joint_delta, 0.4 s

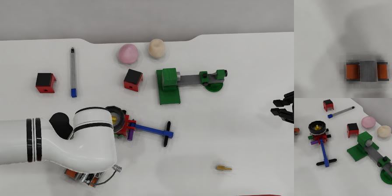R joints 16 63 -117 -72 122 58 -81, 359 -273 191, 30 59 -75, 89 -45 0, 17. L joints -56 -99 153 89 127 80 -324, 270 157 69, 9 15 -98, 87 -50 0, 28. Camera 95 37 796, 45 -2 -90, -5 -100 0

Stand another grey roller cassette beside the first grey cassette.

R500500500500500500500499 L509487509483513488498472
